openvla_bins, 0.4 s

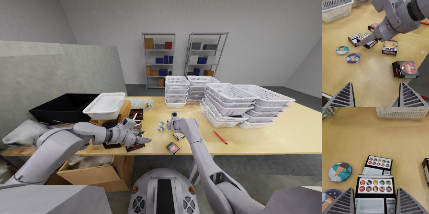R 95 170 836, -4 21 98, 100 -3 4, 71. L -98 192 592, 57 27 77, 66 41 -63, 77. Base. Camera 652, 0 -84 -54

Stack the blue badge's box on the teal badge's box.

129 115 152 125 140 134 144 128 128 128 128 128 128 166 128 128 128
